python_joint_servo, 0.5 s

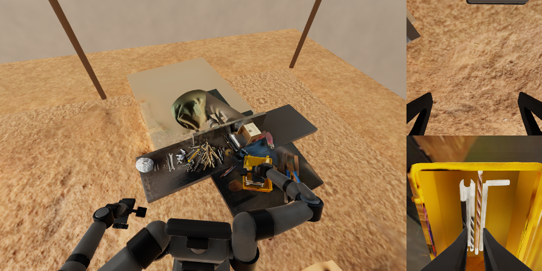R joints -65 63 -81 -96 5 25 -54, 407 -316 43, 1 0 -100, 100 -8 1, 16. L joints -93 132 -110 -133 -20 -3 -64, 125 370 140, 1 0 -100, -100 0 -1, 89. Camera -117 -14 1102, 64 3 -77, 6 -100 1
right.servo_j([-1.133, 1.097, -1.413, -1.673, 0.086, 0.440, -0.938])
right.gripper.move(0.016)
left.servo_j([-1.629, 2.295, -1.925, -2.330, -0.351, -0.054, -1.122])
left.gripper.move(0.089)

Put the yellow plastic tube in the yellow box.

right.servo_j([-1.242, 1.031, -1.426, -1.744, 0.038, 0.483, -1.018])
right.gripper.move(0.029)
